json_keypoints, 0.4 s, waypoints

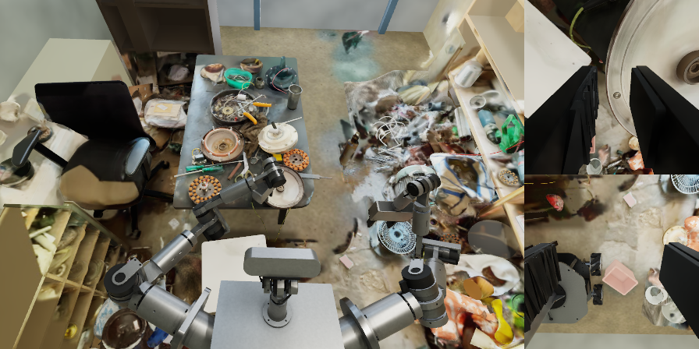R 345 -441 108, -1 2 -100, 0 -100 -2, 72. L 457 21 105, 8 0 -100, 80 -60 6, 22. Camera -98 46 1202, 52 0 -86, 3 -100 2
{"right": {"points": [346.7, -443.6, 228.2, 345.0, -395.3, 109.2, 345.2, -486.9, 107.2]}, "left": {"points": [447.2, 20.4, 225.0, 473.5, 8.2, 106.7, 440.3, 33.0, 104.0]}}

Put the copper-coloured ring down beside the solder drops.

{"right": {"points": [346.9, -443.5, 228.2, 345.0, -395.3, 109.1, 345.1, -486.9, 107.3]}, "left": {"points": [504.0, 76.1, 238.8, 545.3, 54.5, 125.7, 523.8, 95.5, 119.7]}}
